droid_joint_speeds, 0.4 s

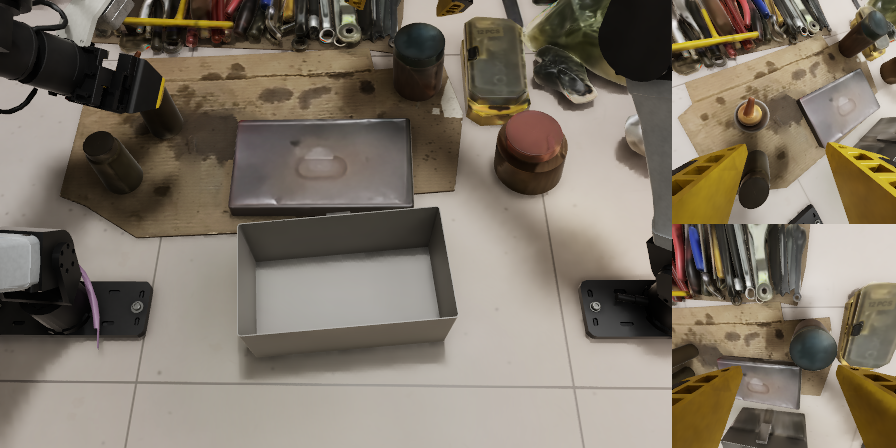R joints 41 124 122 -76 -1 41, 349 -52 158, 16 16 -98, 1 -99 -16, 94. L joints -4 58 46 -52 25 13, 227 274 150, 37 -45 -81, -44 -86 27, 80. Camera -258 -6 707, 47 5 -88, 2 -100 -5

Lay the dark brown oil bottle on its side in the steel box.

[0.00, 0.02, 0.04, -0.02, 0.00, -0.01, 0.00, 0.36, -0.10, -0.11, 0.08, 0.17, 0.53, 0.15]
